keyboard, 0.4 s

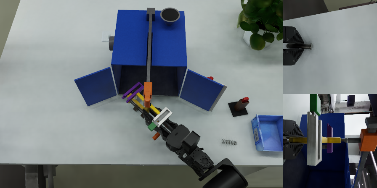R 9 771 331, -70 5 71, 72 0 70, 12. L -592 851 248, 2 100 7, 98 0 -21, 11. Camera 871, -1 89 46, 100 1 0

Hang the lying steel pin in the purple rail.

R> x12 L> d60 r20 w27 i5 e12 l2 x11
